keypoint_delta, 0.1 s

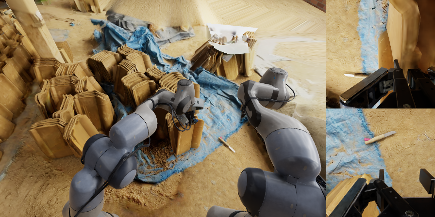R 475 731 540, 0 100 -1, 30 -1 -95, 60. L 164 823 583, 18 98 -2, -61 13 78, 9. Camera 1113, -1 75 66, 100 1 0

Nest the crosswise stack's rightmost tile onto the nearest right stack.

R500500500499500505502500496 L499512502505499491494502505
